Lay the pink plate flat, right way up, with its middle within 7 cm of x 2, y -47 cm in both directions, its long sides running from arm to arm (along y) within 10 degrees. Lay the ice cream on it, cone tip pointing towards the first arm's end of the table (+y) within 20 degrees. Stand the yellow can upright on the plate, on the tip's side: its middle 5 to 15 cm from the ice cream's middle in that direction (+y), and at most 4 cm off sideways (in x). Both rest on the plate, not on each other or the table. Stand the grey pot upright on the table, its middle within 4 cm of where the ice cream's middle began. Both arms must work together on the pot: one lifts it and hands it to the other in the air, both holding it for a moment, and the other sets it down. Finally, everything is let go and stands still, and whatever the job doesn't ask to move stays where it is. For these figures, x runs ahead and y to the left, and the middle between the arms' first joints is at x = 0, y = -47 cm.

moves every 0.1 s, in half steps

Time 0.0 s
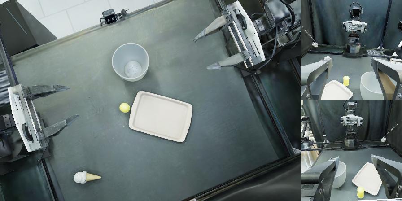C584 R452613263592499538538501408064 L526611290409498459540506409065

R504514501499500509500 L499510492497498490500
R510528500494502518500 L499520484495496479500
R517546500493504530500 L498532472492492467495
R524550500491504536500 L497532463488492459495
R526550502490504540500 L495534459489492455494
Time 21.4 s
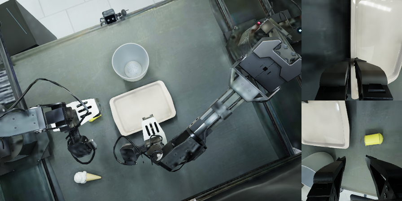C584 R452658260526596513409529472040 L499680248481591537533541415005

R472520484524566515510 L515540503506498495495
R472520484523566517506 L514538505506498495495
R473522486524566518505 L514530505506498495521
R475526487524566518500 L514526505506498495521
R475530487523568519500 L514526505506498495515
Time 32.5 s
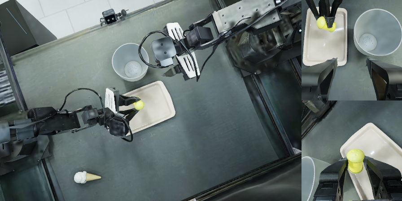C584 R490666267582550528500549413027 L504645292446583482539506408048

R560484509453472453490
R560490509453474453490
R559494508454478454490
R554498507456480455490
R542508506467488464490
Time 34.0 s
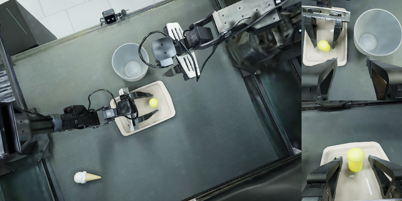C584 R502678269591531529530501405053 L504645292446583482539506408048

R512480501500500493507
R510480503500500493500
R510480503500500493500
R510480503500500493500
R510478503500500493500
R510476503500500493500
R510476503500498493500
R510476503500498493500
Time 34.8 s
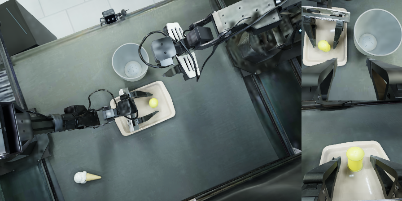C584 R502679269590531529531501405057 L504645292446583482539506408048

R510476503502500494500
R510476503502500494500
R510476503502500494500
R512476501502500494500
R512476501502500494500
R512476501500502493500
R512474501502502494500
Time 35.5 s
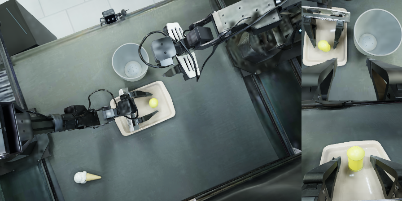C584 R502679269590531529531501405057 L504645292446583482539506408048

R512474501502500494500
R510474503500500493500
R512474501501500491500
R512472501501500491500
R510474503501500491500
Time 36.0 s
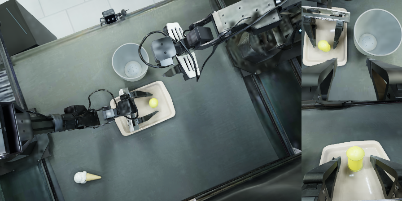C584 R502679269590531529530501405057 L504645292446583482539506408048

R512476501500500493500
R512476501502500494500
R510476503502500494500
R512476501500500493500
R510476503500500493500
R500460497502500494500
R489444495502500494500
R471420489500500493500
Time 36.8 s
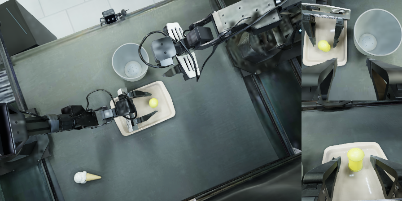C584 R500676268590531530531500405057 L504645292446583482539506408048

R459410482
R450416471496502502500
R446428458493506510500
R442450440487510518500
R440468429482510524500
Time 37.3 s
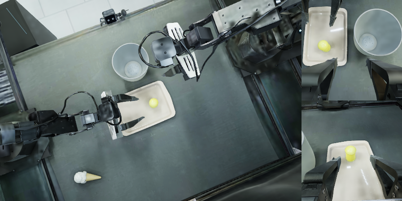C584 R488664261588541525529498404057 L504645292446583482539506408048

R441480422480512530500
R442484420479514532500
R439488421481514533500
R438488422484514533500
R437490420487514535500
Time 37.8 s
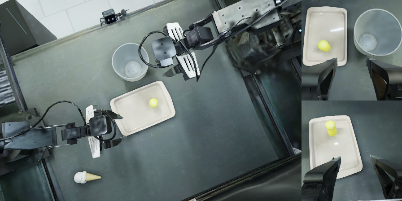C584 R476663246576564511522491403057 L504645292446583482539506408048

R439490421486512537500
R441486422490512537500
R447480424494514535500
R448478422497518535505
R448480422497518535505
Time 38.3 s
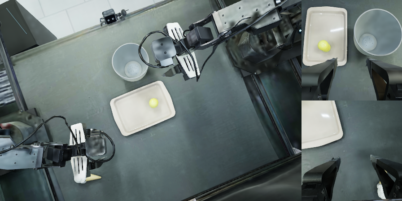C584 R459664228549587498516489402061 L504645292446583482539506408048

R447480424500518534500
R449480423500520534500
R449480423502520534500
R448486422504522535500
R450498429508522533500
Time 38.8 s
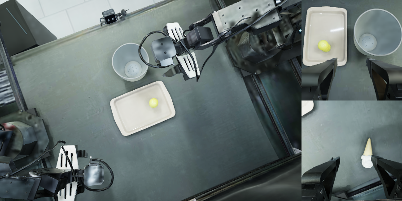C584 R445664212520598495503494400062 L504645292446583482539506408048

R454506434509520531500
R467508446508516523500
R479508457507512518500
R490506470505508511500
R493504475504504508500
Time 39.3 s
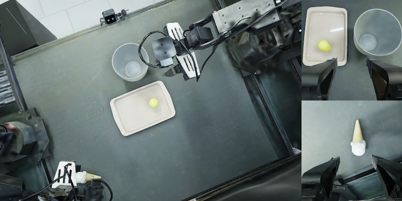C584 R437667204502600500494500400062 L504645292446583482539506408048

R500498483
R507492488
R509490491
R510490490
R510490490
R510490490
R510490490
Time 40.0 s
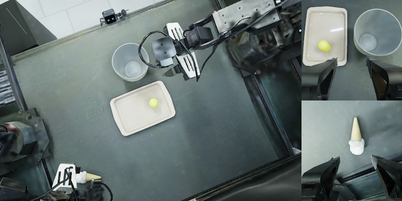C584 R436668203499600501493501400062 L504645292446583482539506408048

R511488491
R508490493
R504496498
R502496497
R502496497
R502496497
R502496497
R504496498
R504496498
R504496498
R504496498
R504496498
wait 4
R500514500
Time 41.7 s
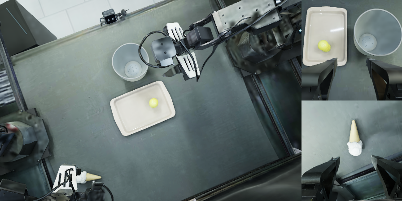C584 R438667202501600501493501400062 L504645292446583482539506408048

R498530499
R497552500
R490570503
R488568506
R488558506
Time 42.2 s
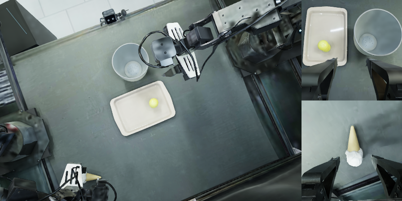C584 R439677201502600500493500400062 L504645292446583482539506408048

R488542506
R487532508
R487520508502498504460
R489514509503500502460
R487510508503500502460
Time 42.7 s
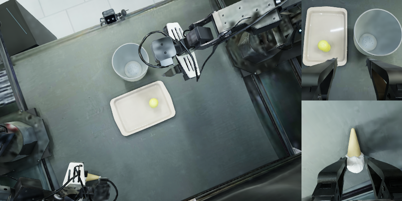C584 R439681201503600500494500400030 L504645292446583482539506408048

R486510509502500504470
R487508508502500504470
R487508508502500504470
R487492508
R487474508
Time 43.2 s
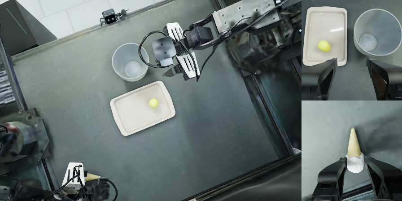C584 R439681201502600500494500400030 L504645292446583482539506408048

R491452506
R498436503
R499438502
R499444502
R499466502
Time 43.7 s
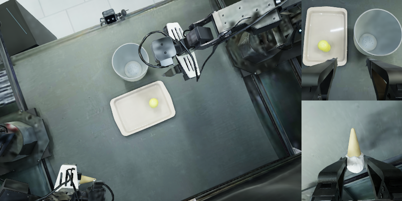C584 R437669202501600501494501400030 L504645292446583482539506408048

R499484502
R500494500
R499496502
R500496500
R502496501
R502496501
hold
hold
R500496500
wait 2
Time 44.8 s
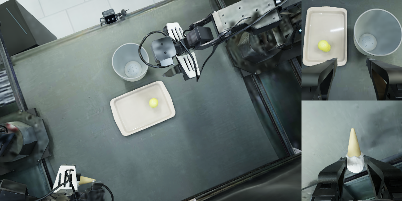C584 R437668202501600501494501400030 L504645292446583482539506408048

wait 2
R513500522500494500490
R530500540498488499490
R551500569498478499490
R565502587498472499490
R571504599499470502490
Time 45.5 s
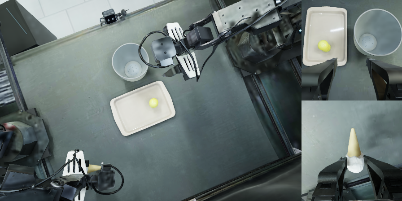C584 R446667213502600500506500400030 L504645292446583482539506408048

R574506601499472502490
R574506601499474502490
R574504601497476500490
R573504603497480500490
R573504603497482500490
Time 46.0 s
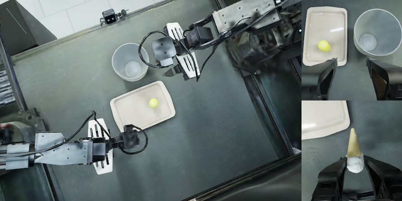C584 R463667235502600499522498403030 L504645292446583482539506408048

R572508602499486502490
R572510602498488499490
R564524592498492499490
R556536583498494499490
R540546557
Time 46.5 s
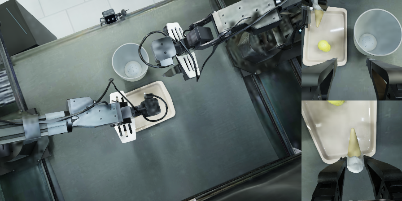C584 R476672255502600498528497404030 L504645292446583482539506408048

R526550539
R513544519
R507536510
R504524505
R499518504
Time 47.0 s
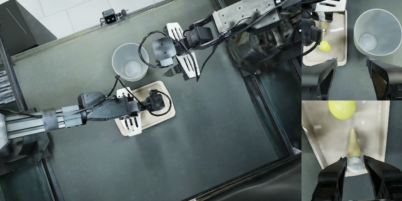C584 R480679258503600498528497404030 L504645292446583482539506408048

R495514504
R493514502
R490510503499498502526
R490508503498498503526
R490508503498498503521
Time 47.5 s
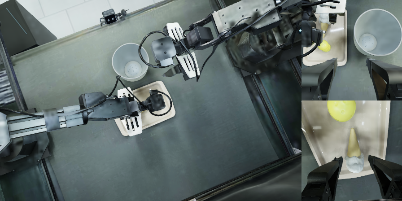C584 R480680258504600498528497404052 L504645292446583482539506408048

R490508503
R492506504
R492506504
R494504505
R492504504
R494504505
R492504504
R494504505
R492504504
R494504505
R492504504
R492504504
R492504504
R495504504
R492504504
R493504502
R493504502
R493504502
R493486502
R495464504
R492434507502498497500
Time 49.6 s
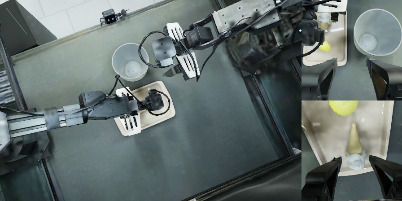C584 R478679258500600497528497404054 L504645292446583482539506408048

R497404510503496492500
R485390524506492482500
R471386533508488476500
R451390543510484470500
R439398547511480468500
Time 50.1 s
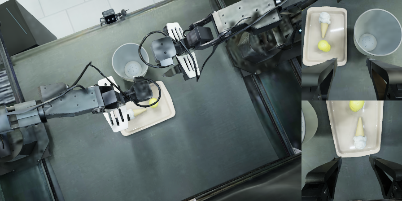C584 R472657263515599502535496406054 L504645292446583482539506408048

R435400549513480465500 L483504493
R432402549515478466500 L464506488
R432404549515478466496 L446514483
R433406548515478469500 L437516478
R434412546517478470500 L444518481
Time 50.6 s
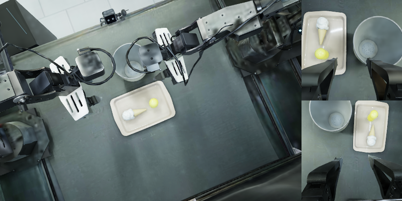C584 R459636273537592516547496412051 L497648290447583483539506408048

R439418542516478472500 L455516484
R452436535513482479500 L465510487
R464452528509486484500 L473506490
R477472518507490490500 L481502491
R482480514506492492500 L488498496
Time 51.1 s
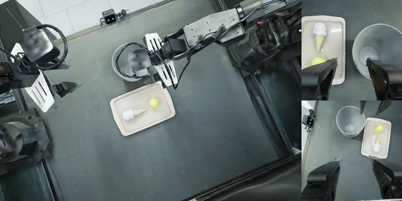C584 R449621280548583530558496418050 L491652288447583483539506408048

R490492510502496497500 L492496497
R495500506 L494494498
R499504504 L495494496
R500506503 L495494496
R502506504 L495494496
R502504504 L494494498
R502506504 L494494498
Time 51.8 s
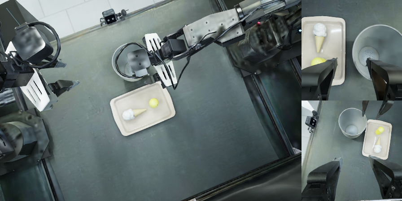C584 R447620281549581532559496419050 L491652288447583483539506408048

R500506503 L497496498
R502506504 L498496496
R502506504
R500504503
R500504503
R502504504
R502506504 L495516496
R502506504 L491530496
R502506504 L486546495
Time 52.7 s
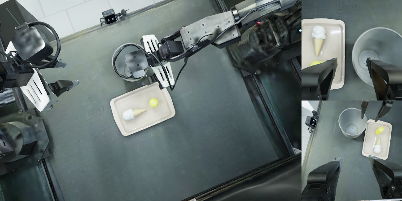C584 R447620281549581532559496419050 L488654287446582483539506408048

R502506504 L486560495
R502506504 L492560497
R502506504 L497554498
R502506504 L503542500
R502506504 L506532499
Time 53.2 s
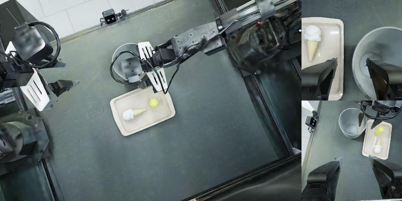C584 R447620281549581532559496419050 L485663286445582483538506408048

R500504503 L507522500502500497460
R502504501 L509516501502500497460
R503506502 L512512501502500497465
R503504502 L510508500501500498484
R503506502 L511510498500498497494
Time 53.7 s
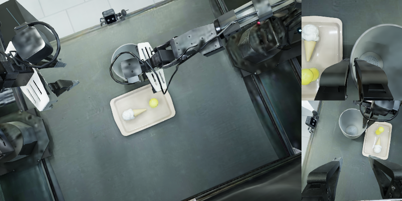C584 R447620281549581532559496419050 L484664286445582483538507408006

R502504501 L511508498500498497494
R503506502 L513510499501500496494
R503506502 L512488501
R503506502 L513470499
R503506502 L510438500
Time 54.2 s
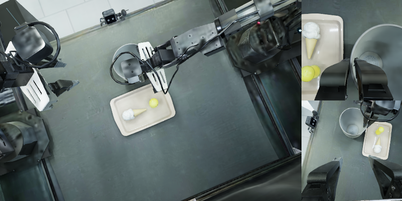C584 R447620281549581532559496419050 L486663287447584484538506408006

R502504501 L504410498
R502504501 L501406496
R502504501 L500416497
L500444497
L501466498
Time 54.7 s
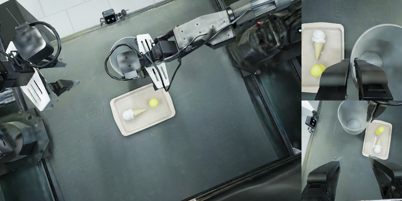C584 R447620281549581532559496419050 L486650286448584484538506408005

L501480498
L501482498
L501482498
L501480498
L501482498
L501480498
L501482498
L501480498
L501482498
L501482498
L501482498
R518508513 L506484475499496504495
R538514526 L513486452499494504495
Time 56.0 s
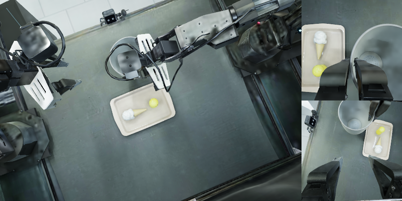C584 R448621282548582531559496419050 L486649286447583484538506408005

R564518544500500497500 L514494441499494502495
R585516557499502494500 L512494442500494503495
R590520560500502493500 L510498455
R587524561502502494500 L509502464
R568518550 L505506479
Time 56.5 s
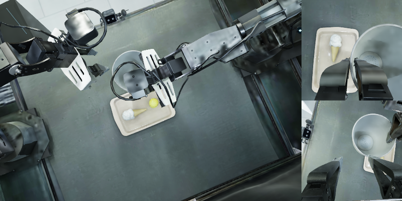C584 R465631294548583529558494419050 L489647274446582482541506409005

R552510538 L500508493
R537504527 L500508500
R532498521501502496500 L499508502
R521492513 L500508500
R511484508 L500508500
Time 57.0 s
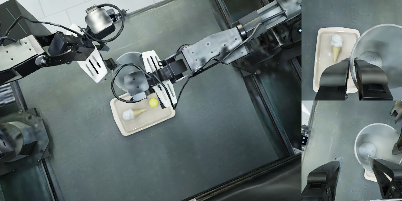C584 R471635298549583528558493419050 L489647273446582482541507409005

R505482506504500495500 L497508500
R505478506504500495500 L500508500
R504480505504500495500 L500508500
R504480505504500495500 L500508500
R504480505 L500508500
R504480505 L500508500
R504480505 L500508500
